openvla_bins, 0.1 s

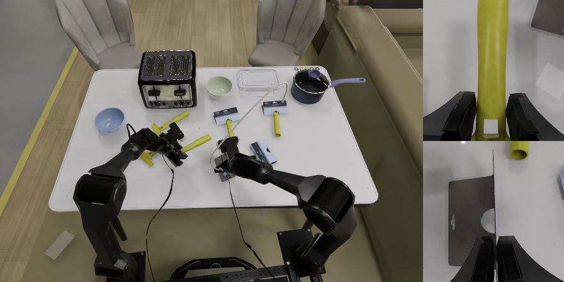R 83 86 920, -2 7 100, 96 -29 5, 1. L -119 44 959, 47 24 85, 51 71 -49, 23. Camera 906, 0 -54 -84

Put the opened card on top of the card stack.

128 129 130 132 140 121 0 127 130 134 127 127 125 0
